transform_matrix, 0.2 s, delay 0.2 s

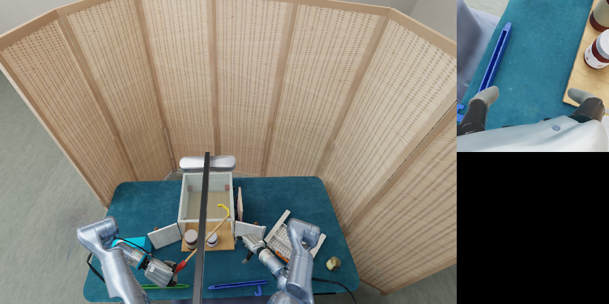R 302 -106 147, -19 49 -85, 93 38 1, 84, tips 8 81 134, 1 152 144, -13 85 74, -31 81 76, -47 82 64. L 188 187 223, 35 -35 -87, -69 -72 2, 21, tips -14 93 111, 2 113 145, 13 71 73, 29 75 69, 47 77 66. Camera -111 -37 1283, 69 -1 -73, 0 -100 1
right matrix: -0.325 0.926 -0.191 0.302 0.789 0.377 0.486 -0.106 0.522 0.007 -0.853 0.147; gripper: 0.084; thumb: 0.008 0.081 0.134; index: 0.001 0.152 0.144; middle: -0.013 0.085 0.074; ring: -0.031 0.081 0.076; little: -0.047 0.082 0.064
left matrix: 0.631 -0.695 0.346 0.188 -0.598 -0.719 -0.354 0.187 0.495 0.017 -0.869 0.223; gripper: 0.021; thumb: -0.014 0.093 0.111; index: 0.002 0.113 0.145; middle: 0.013 0.071 0.073; ring: 0.029 0.075 0.069; little: 0.047 0.077 0.066

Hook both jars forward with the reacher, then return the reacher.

right matrix: -0.108 0.992 -0.068 0.336 0.826 0.127 0.549 -0.055 0.553 0.003 -0.833 0.129; gripper: 0.082
left matrix: 0.700 -0.604 0.381 0.253 -0.521 -0.796 -0.308 0.191 0.489 0.017 -0.872 0.228; gripper: 0.000
